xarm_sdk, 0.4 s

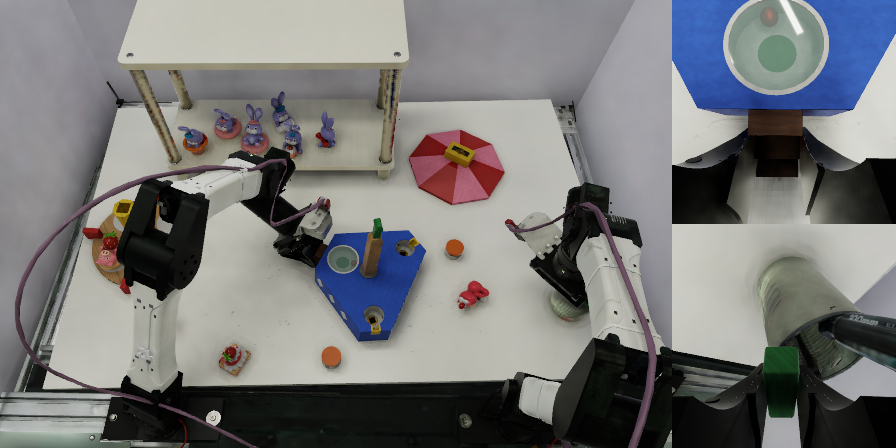R 197 -420 111, 18 -23 -96, 61 -74 29, 20. L 309 47 37, -34 -73 -59, -91 42 2, 32. Camera -178 -6 942, 53 1 -85, 1 -100 -1
right.set_servo_cartesian([197.2, -420.0, 110.6, 163.3, 0.4, 39.7])
right.set_gripper_position(201)
left.set_servo_cartesian([308.9, 46.7, 37.3, 178.5, -53.7, -113.4])
left.set_gripper_position(327)

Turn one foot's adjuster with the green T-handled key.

right.set_servo_cartesian([191.2, -417.2, 118.5, 164.3, 1.2, 39.3])
right.set_gripper_position(58)
left.set_servo_cartesian([308.8, 46.8, 37.1, 178.6, -53.7, -113.3])
left.set_gripper_position(206)
